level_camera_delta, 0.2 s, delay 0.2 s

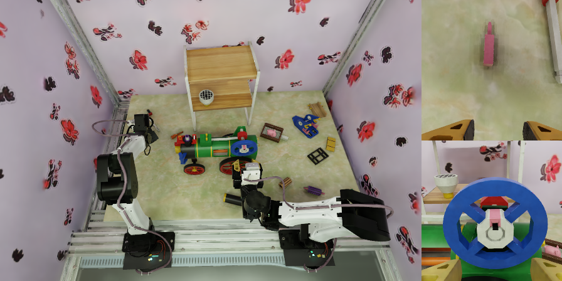R 109 733 357, -3 1 100, 100 -3 3, 46. L -327 896 570, -24 81 54, 83 -12 54, 35. Camera 961, -2 85 53, 100 2 0

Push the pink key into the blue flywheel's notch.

R500500500500500500501 L484497518509500518499
